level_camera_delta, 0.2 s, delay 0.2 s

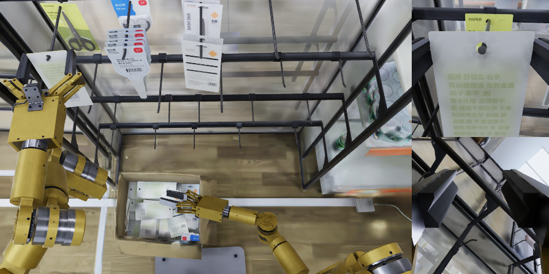R -160 1309 250, -94 20 26, -32 -71 -63, 43. L -342 660 435, -10 17 98, 99 0 10, 82. Camera 1909, -1 94 35, 100 1 0

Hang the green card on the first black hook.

R500500500500500500502 L500501501501500500509
